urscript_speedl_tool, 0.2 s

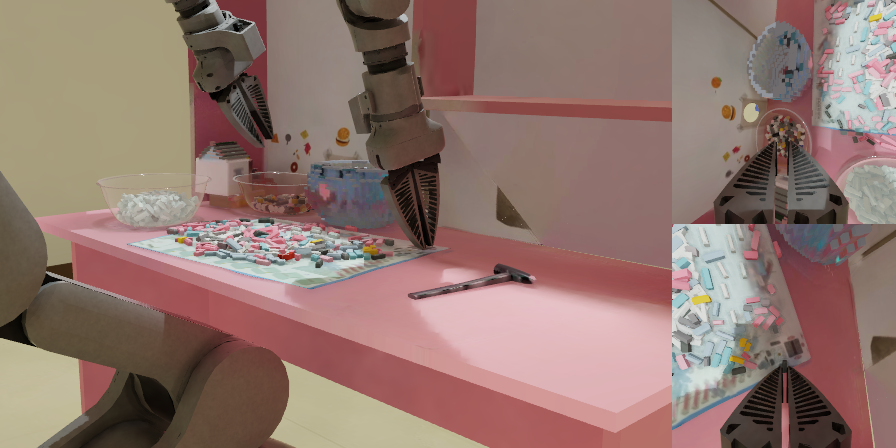R 119 232 1113, 22 97 13, 85 -26 45, 6. L -128 118 1419, 39 86 32, -55 50 -67, 18. Camera 258, 0 19 98, 100 0 0

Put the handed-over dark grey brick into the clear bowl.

speedl(in_tool([0.005, 0.004, -0.007, 0.00, 0.00, 0.00]), a=5) # right
rq_move(248) # right
speedl(in_tool([0.003, 0.000, 0.000, 0.00, 0.02, 0.00]), a=5) # left
rq_move(215) # left
